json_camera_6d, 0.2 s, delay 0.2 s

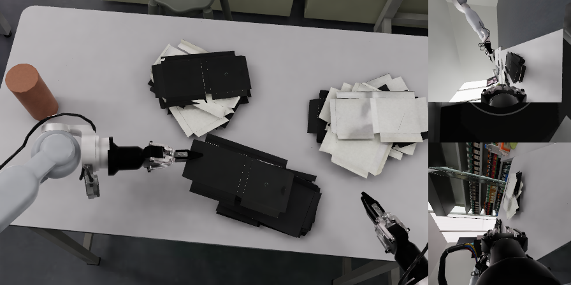R 308 115 1027, -44 -73 51, 20 48 86, 25. L -31 27 1056, 97 -3 22, -20 31 93, 1. Camera 1117, 0 -36 -93
{"right": {"position": [0.308, 0.115, 1.027], "rotation": [0.874, -0.483, 0.061, 0.204, 0.476, 0.855], "gripper": 0.025}, "left": {"position": [-0.031, 0.027, 1.056], "rotation": [0.098, 0.951, -0.294, -0.200, 0.308, 0.930], "gripper": 0.001}}

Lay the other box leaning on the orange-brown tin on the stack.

{"right": {"position": [0.309, 0.115, 1.027], "rotation": [0.873, -0.484, 0.060, 0.205, 0.475, 0.856], "gripper": 0.024}, "left": {"position": [0.002, 0.038, 1.060], "rotation": [0.098, 0.948, -0.304, -0.170, 0.317, 0.933], "gripper": 0.000}}
